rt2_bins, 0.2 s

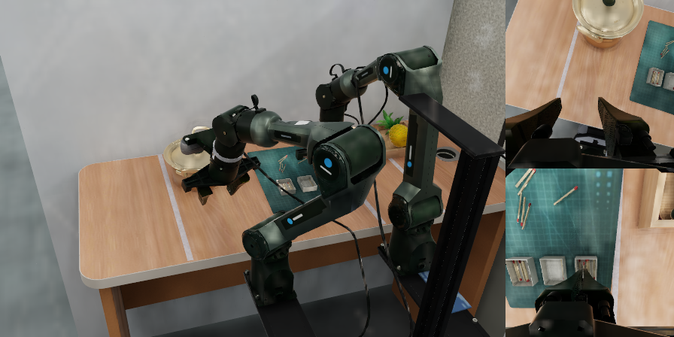R 286 -88 27, -1 1 -100, -5 -100 -1, 1. L 168 219 112, 37 10 -92, 27 -96 0, 60. Camera -690 379 734, 81 -23 -54, -27 -96 0

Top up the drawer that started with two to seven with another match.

0 128 128 128 129 128 127 255 128 128 128 128 128 128 101
